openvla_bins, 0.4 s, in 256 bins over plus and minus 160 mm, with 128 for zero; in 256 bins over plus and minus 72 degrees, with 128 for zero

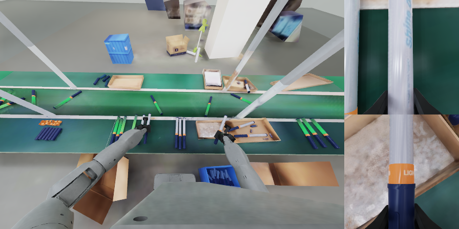R 409 183 847, 17 6 98, 85 50 -18, 26. L -244 133 948, -2 7 100, 100 3 1, 26. Base. Head 0 57. Camera 914, 2 -54 -84

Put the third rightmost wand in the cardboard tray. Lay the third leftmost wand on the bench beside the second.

215 138 131 131 140 155 28 135 141 139 127 129 128 27 128 128 128 128 128
